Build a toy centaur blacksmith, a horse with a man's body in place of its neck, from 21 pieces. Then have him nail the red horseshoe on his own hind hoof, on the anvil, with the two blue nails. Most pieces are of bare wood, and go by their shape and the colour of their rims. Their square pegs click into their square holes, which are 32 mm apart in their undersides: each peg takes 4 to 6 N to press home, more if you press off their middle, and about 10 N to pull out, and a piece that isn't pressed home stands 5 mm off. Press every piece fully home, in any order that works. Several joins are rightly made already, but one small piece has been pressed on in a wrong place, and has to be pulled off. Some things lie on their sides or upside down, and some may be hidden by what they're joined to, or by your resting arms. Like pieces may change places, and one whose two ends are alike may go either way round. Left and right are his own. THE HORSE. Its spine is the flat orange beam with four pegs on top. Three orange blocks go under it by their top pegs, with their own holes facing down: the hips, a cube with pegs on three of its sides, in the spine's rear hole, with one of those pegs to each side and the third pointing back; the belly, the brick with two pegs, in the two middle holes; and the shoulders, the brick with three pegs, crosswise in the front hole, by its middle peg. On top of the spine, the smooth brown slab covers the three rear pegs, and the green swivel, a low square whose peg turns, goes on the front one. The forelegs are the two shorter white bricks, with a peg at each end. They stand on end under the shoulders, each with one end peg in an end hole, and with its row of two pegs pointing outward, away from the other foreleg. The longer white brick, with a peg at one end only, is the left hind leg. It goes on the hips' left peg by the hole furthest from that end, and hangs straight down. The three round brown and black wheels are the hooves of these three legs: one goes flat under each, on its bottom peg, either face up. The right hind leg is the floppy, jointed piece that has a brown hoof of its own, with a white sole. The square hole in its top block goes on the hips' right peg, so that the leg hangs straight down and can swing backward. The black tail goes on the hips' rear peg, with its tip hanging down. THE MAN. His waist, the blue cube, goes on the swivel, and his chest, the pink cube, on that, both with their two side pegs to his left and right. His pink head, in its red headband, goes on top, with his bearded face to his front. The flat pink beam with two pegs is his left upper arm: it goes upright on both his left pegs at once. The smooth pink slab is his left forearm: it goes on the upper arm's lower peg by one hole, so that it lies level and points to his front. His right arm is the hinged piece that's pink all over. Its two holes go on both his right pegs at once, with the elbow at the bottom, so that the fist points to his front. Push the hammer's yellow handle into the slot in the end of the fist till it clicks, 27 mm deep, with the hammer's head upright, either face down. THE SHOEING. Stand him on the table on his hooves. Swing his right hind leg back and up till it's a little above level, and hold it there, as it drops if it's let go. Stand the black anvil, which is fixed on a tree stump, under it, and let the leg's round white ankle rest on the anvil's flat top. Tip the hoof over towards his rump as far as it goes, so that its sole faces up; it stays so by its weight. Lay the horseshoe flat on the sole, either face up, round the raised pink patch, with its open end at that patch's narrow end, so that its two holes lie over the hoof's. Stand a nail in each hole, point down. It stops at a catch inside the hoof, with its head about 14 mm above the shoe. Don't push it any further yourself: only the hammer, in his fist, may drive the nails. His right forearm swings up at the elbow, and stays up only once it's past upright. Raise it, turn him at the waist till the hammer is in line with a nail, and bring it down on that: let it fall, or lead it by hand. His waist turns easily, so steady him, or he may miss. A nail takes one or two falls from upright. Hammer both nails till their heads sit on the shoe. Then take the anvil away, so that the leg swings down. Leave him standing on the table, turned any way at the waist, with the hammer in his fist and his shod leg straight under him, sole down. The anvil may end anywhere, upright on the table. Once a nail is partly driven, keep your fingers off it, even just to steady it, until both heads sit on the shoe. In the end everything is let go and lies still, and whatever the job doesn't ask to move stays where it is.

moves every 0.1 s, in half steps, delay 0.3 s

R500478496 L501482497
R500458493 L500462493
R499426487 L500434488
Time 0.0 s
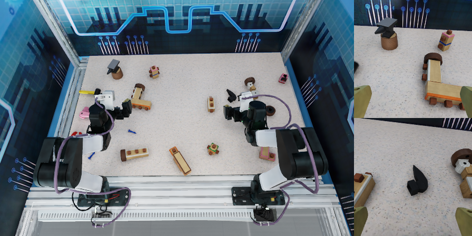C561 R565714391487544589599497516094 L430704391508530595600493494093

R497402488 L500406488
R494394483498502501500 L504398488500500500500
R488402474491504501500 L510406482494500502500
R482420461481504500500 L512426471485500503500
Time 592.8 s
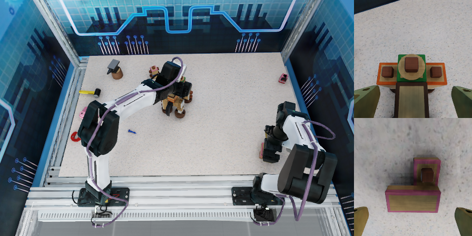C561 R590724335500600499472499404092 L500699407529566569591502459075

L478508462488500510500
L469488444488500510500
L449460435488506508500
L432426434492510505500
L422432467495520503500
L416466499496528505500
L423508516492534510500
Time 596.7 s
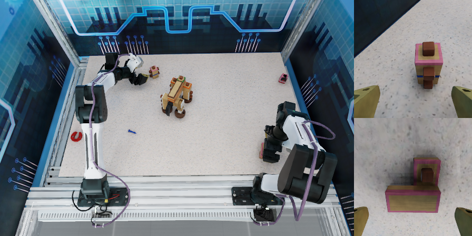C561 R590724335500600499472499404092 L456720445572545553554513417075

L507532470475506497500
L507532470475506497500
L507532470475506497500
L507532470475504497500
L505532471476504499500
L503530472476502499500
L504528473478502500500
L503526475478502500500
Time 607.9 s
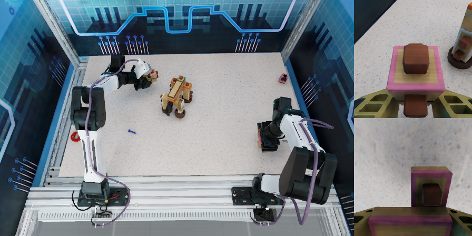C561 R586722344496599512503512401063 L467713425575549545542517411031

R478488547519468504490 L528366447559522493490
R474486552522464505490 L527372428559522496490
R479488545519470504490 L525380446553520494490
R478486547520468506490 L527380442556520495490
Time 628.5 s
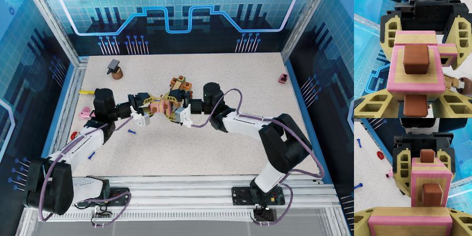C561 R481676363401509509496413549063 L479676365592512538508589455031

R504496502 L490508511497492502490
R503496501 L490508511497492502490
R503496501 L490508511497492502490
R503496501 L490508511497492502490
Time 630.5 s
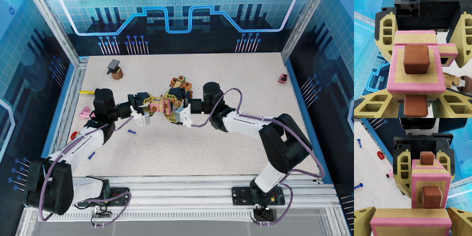C561 R481676363401509508496413550075 L478677365591512540508589455031

R564486471498506494500 L511490488501510497490
R571472459497516488500 L511490488501508497490
R552462443495526482500 L511490488501508497490
R539468449492536477500 L510490486501508497490
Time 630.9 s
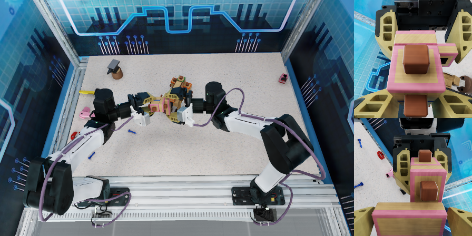C561 R485675364401509509497413550075 L478677365591512540508589455031

R525496458483542470500 L510490486501510497490
R517518468479544468500 L510490486501510497490
R513528487482536471500 L510490486501510497490
R500530504487528480500 L510490486499506498490
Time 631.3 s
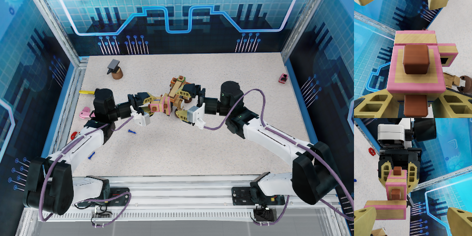C561 R493660356403510521501411546075 L478676366591512540508589455031

R490532514490518485500 L510490486
R480528513492512491500 L509490487498502501490
R474524512494508494500 L509490487
R475520509495506496500 L509490487497500502490
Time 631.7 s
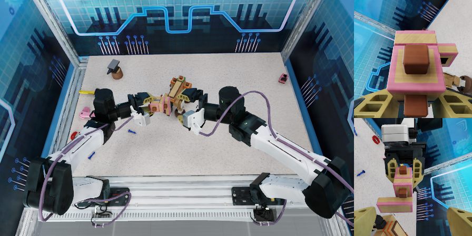C561 R494661353408522534498414551075 L478676366591512540508589455031

R475512506 L508492490
R475506506 L506492491
R479502504 L506490491498502501490
R482502502 L506488491496494505490
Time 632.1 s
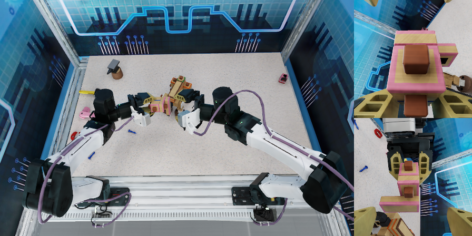C561 R492665355411526536496415553075 L479676365590513541508589454031

R486498500 L505486492495488508490
R486496500 L503484491495486510490
R486496500 L500484496495482510490
R485496498 L500484500495488508490
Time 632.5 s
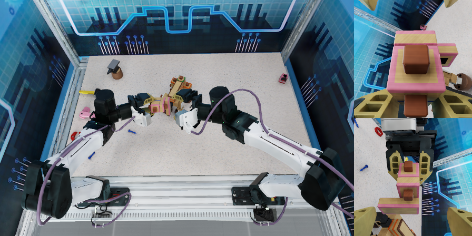C561 R490666356411528537496416554075 L478677365589516544508588453031

R486496497 L503478501499494506490
R486496497 L504474502
R487496499 L507470500
R487496499 L511468498506504498490
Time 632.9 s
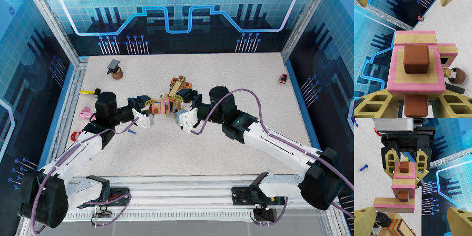C561 R490666356411528537496416554075 L478679364584522550507586450031

R487496499 L511466498508504497490
R487496499 L512466497508506497490
R487496499 L511466495508506497490
R487496499 L511464495508506497490
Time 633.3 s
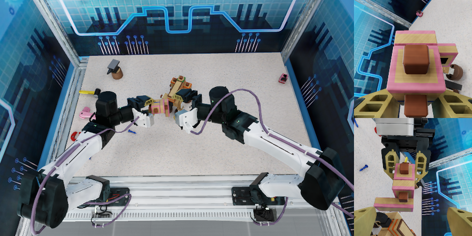C561 R490666356411528537496416554075 L477680365582525551507585448031

R493494500 L511464495508506497490
R497494502 L511466495508506497490
R498496501 L511464495508506497490
R498496501 L511466495508506497490
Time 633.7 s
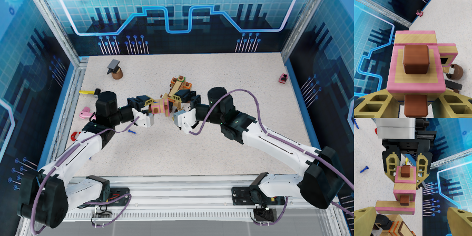C561 R489666356411528536496416554075 L477680365582525552507585448031

L511464495508506497490
L511464495508506497490
L511464495508506497490
L511466495508506497490
L511464495508506497490
L511468495508506497490
L509474496506506498490
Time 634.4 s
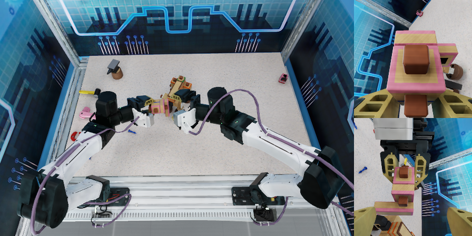C561 R489666356411527537497416554075 L477679365582525551507585448031

L508474495506504498490
L508474495506504498490
L508476495506504498490
L508476497506504498490
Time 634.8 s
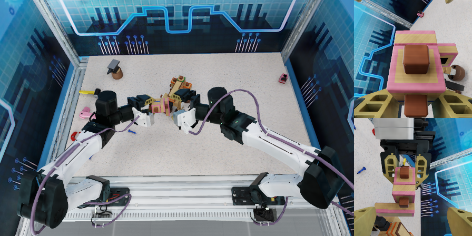C561 R489665356411526537497415553075 L478678365582524551507586449031

L508476497506504498490
L508476497506504498490
L508476497506504498490
L508476497506504498490
L505480497506504498490
L502488496
L502494496
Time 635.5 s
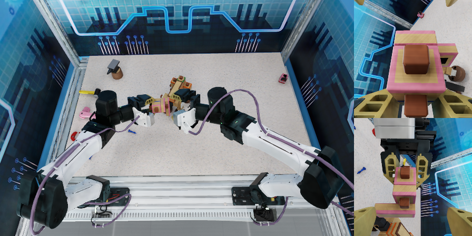C561 R488665356411526537497415553075 L478677365583523551507586449031

L502496496
L502496496
R491506504 L502496496
R479510509 L502496496
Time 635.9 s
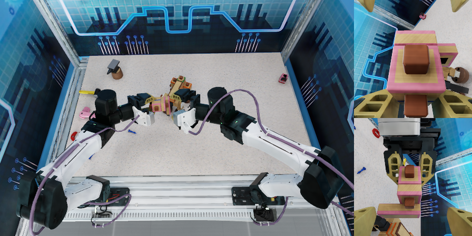C561 R488665356411526537497415553075 L478676365583522551507587451031

R470512512 L502496496
R468504516 L502496496
R469494518504500502500 L503498498
R470490519
R478488514
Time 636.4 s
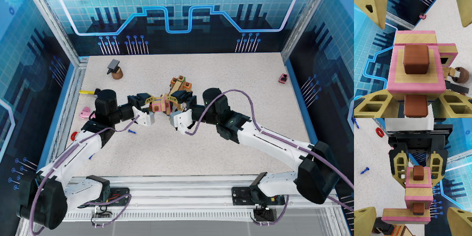C561 R485669357411529536495417555075 L478676365583522551507587451031

R480490513
R480490510
R479490511
R487492509
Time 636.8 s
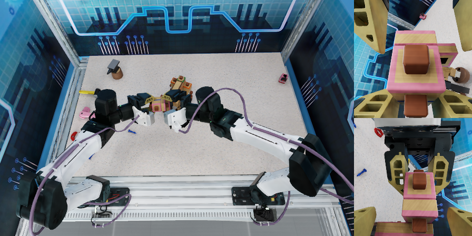C561 R481670359411529536495416555075 L478675365583522551507587451031

R487492509
R487490509
R482492509
R483494511
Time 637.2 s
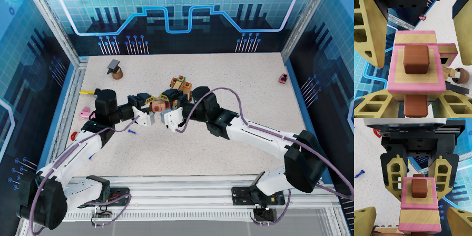C561 R478671360411529536495416554075 L479675364583522551507587451031

R487492509
R493490507
R496486505
R496488505
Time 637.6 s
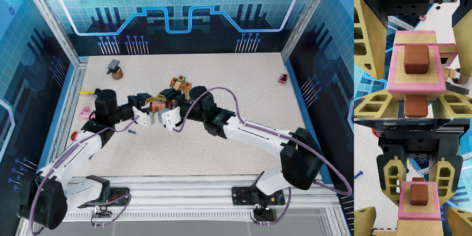C561 R476672361411529536495416554075 L479675364584522550507587451031

R498488504
R498490504
R498490504
R498490504
R498490504
R498490504
R498490504
R498492504
R499496503
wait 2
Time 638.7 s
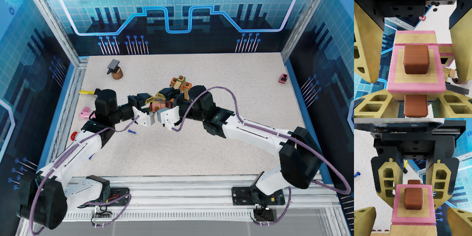C561 R475671361411527536496416554076 L479675364584522550507587451031

hold
R500500500500500500460
R500500500500500500460
R500500500500500500461
R500500500500500500481
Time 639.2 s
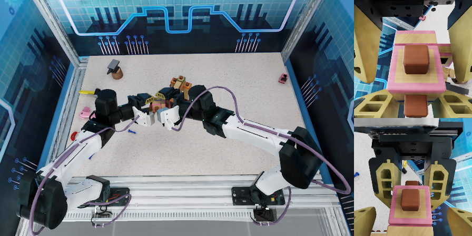C561 R475670361411527536496416553067 L479675364584522550507587451031

R500500500500500500488
R500500500500500500488
R500500500500500500488
hold
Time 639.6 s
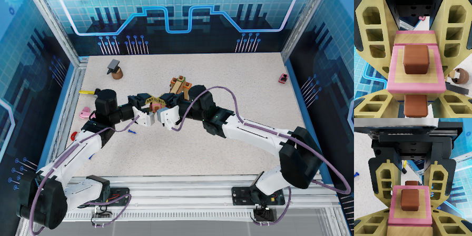C561 R475670361411527536496416553031 L479675364584522550507587451031

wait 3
L500498500500500500540
L500498500500500500540
L499500498499500498540
L499506498497500499523
L499508498497500499515
L498510497
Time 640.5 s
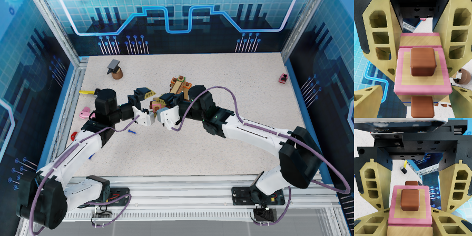C561 R475670361411527536496416554031 L479674365584521550507587452073

L498510497
L498512497
L498512497
L498512497494500502500
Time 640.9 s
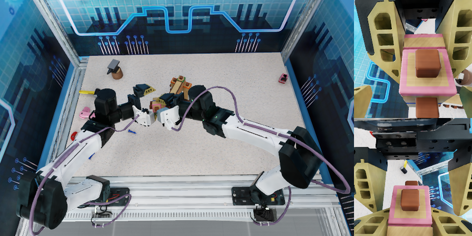C561 R475671361411527536496416554031 L479674365584520551507588453092

L498512497494500502500
L473506484494500502500
L449498469494500502500
L424494463487494501500
L411498462477492501500
L441518467472496501500
L463532486461492499500
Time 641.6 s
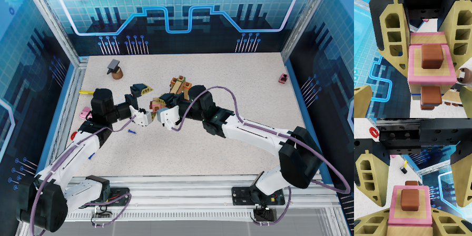C561 R475671361411527536496416554031 L475671364584518552509589455092

L475540502452488495500
L471538518445480492500
L466540532440472488500
R517498504493496500490 L461546532438468488500
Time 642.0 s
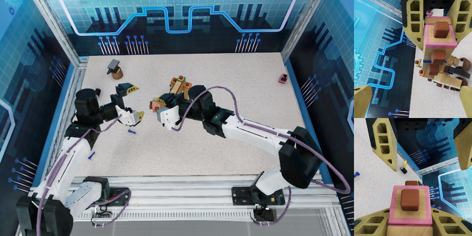C561 R475671361411527536496416554031 L466668362581520555512586451092

R533498507486492500490 L458548534436464489500
R556498509476488499490 L453548535436460489500
R572496509467484497490 L451548534438460488500
R583490499461478499490 L448550531438458488500
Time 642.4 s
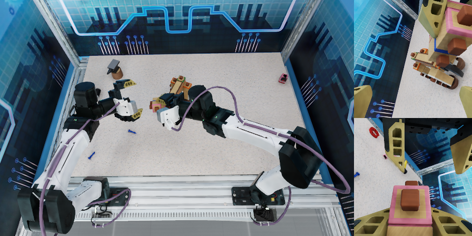C561 R475671362411528536496416554031 L463669368577527557521574436092

R585488488456472498490 L447552529439458489500
R561494477463474498490 L460546516450466492500
R556502469463474498490 L459548514451466491500
R558510465463472498490 L453550516449464490500
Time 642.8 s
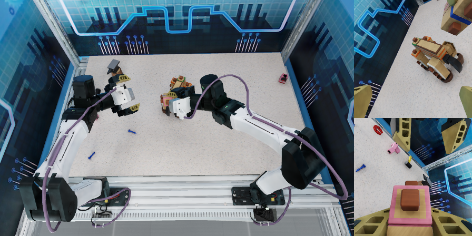C561 R486670368410532531495424564031 L458670375570535562536557426092

R559510469463472498490 L446550523446460490500
R560508478466476498490 L444552524443456489500
R534518471472478497490 L445554518442456487500
R516528466475480497490 L443556515442454487500
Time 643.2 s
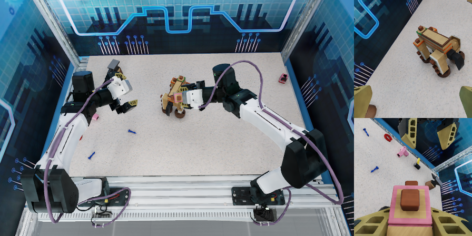C561 R496668370409535520491434575031 L454672380564542564549543424092

R507528467480484499490 L439556513442454487500
R506522472486488500490 L440556510442454487500
R505518478488490500490 L441558507445454488500
R506518480488490500490 L441558504445452488500
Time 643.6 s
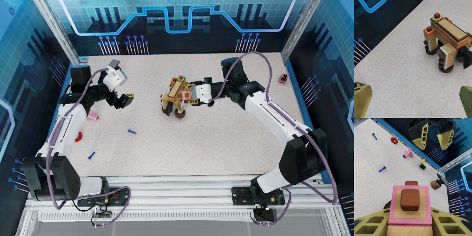C561 R501667370408537513487440579031 L447675386555551566564524427092

R506518480488490500490 L439560501445452488500
R506518480488490500490 L436558501445450488500
R506518480488490500490 L437558498446450487500
R506518480487490499490 L436560493446450487500
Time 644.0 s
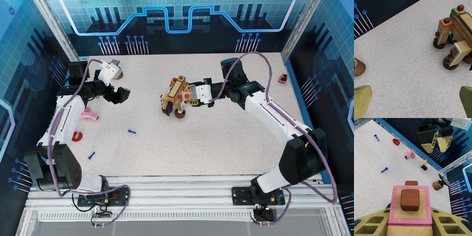C561 R501667369408537512486440579031 L441679391547560565578507437092

R506518484487492499490 L437560491448450489500
R506516487490494499490 L436560489448450489500
R505512490490496499490 L436560486448450489500
R505512490491496501490 L437560483448450489500
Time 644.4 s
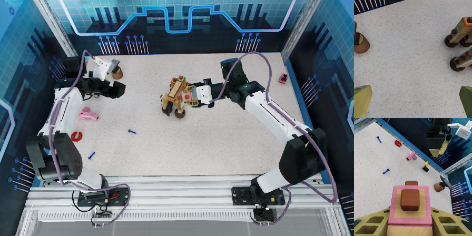C561 R501668368408537510485441579031 L433683395538568562589492455092

R505512490491496501490 L437560479449448490500
R505512490491496501490 L437560476449448490500
R505512490491496501490 L437560472449448490500
R505512490491496501490 L437560472449448490500
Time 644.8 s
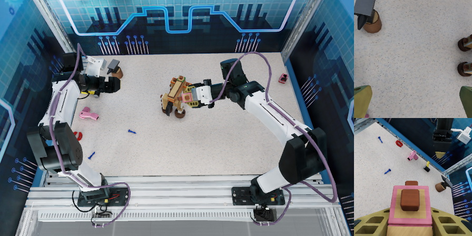C561 R501668368408537509484442580031 L425687399530576558595480476092

R505512490491496501490 L436562467448446493500
R505512490491496501490 L437560464448446493500
R505512490493496500490 L436560460448446493500
R505514492492496498490 L434560457450446492500
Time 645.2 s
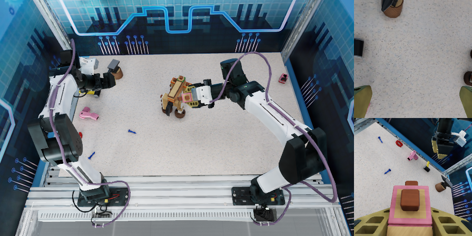C561 R501668368408537509484442580031 L417691401522583551596473501092

R503514493493498497490 L435560454449446495500
R501514494495498496490 L437560450449446495500
R502510496 L440558448449446495500
R502508496 L440558443449444495500
